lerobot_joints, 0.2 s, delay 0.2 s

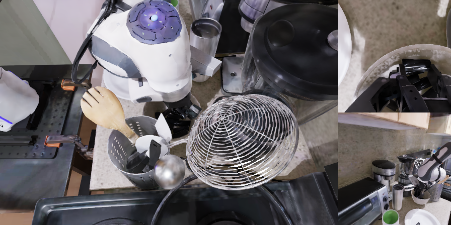R joints -8 16 0 -136 23 157 98, 532 -62 39, 15 15 -98, 78 -63 2, 37. Camera 498 -343 546, 0 48 -88, 100 -2 -1
{"j1.pos": -8.2, "j2.pos": 16.3, "j3.pos": 0.0, "j4.pos": -136.0, "j5.pos": 23.4, "j6.pos": 157.3, "j7.pos": 98.4, "grip.pos": 43}

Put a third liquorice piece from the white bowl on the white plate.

{"j1.pos": -5.2, "j2.pos": 8.1, "j3.pos": -3.9, "j4.pos": -135.5, "j5.pos": 10.7, "j6.pos": 146.5, "j7.pos": 109.9, "grip.pos": 0}
